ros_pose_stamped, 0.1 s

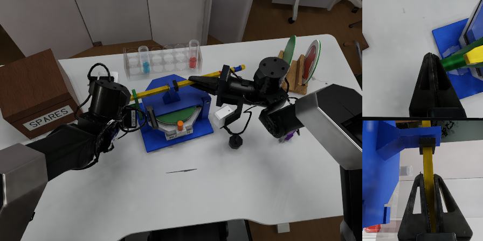R 447 -50 175, 41 91 -6, 8 3 100, 10. L 419 141 132, 69 -9 -71, -14 -99 -1, 0. Camera 72 32 721, 45 -6 -89, -13 -99 0
right_pose: {position: {x: 0.4467, y: -0.0501, z: 0.1749}, orientation: {x: 0.173, y: 0.706, z: 0.676, w: 0.123}}
right_gripper: {position: 0.0099}
left_pose: {position: {x: 0.4187, y: 0.1411, z: 0.1317}, orientation: {x: 0.923, y: -0.066, z: 0.378, w: 0.023}}
left_gripper: {position: 0.0000}

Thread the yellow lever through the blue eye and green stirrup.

right_pose: {position: {x: 0.4465, y: -0.0497, z: 0.1743}, orientation: {x: 0.173, y: 0.706, z: 0.676, w: 0.122}}
right_gripper: {position: 0.0239}
